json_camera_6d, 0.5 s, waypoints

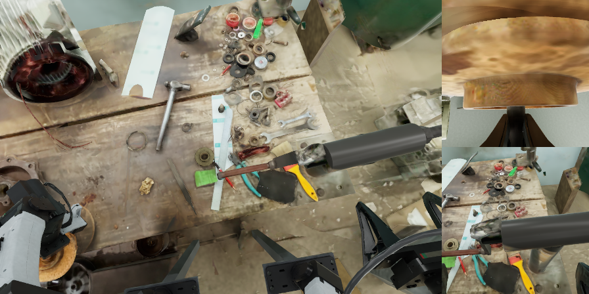R 246 83 331, -13 -68 72, 99 -13 6, 98. L -482 280 643, -50 69 52, 74 65 -16, 13. Camera 757, 0 -23 -97
{"right": {"position": [0.246, 0.083, 0.331], "rotation": [-0.049, -0.725, -0.687, 0.990, -0.128, 0.064], "gripper": 0.098}, "left": {"position": [-0.482, 0.280, 0.643], "rotation": [0.452, -0.300, 0.840, 0.738, 0.655, -0.163], "gripper": 0.013}}

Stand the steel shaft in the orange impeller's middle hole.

{"right": {"position": [0.246, 0.083, 0.331], "rotation": [-0.049, -0.725, -0.687, 0.990, -0.128, 0.065], "gripper": 0.098}, "left": {"position": [-0.481, 0.285, 0.643], "rotation": [0.455, -0.308, 0.835, 0.747, 0.642, -0.171], "gripper": 0.000}}
